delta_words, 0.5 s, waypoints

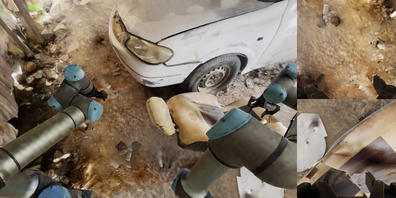R 613 749 506, 1 100 0, -86 0 50, 63. L -305 740 595, 2 95 31, -100 1 4, 88. Camera 1171, 0 78 63, 100 0 0

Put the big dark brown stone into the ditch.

R right 0 open 1 L right 84 down 253 away 22 tipnear 10 ccw 4 tipleft 1
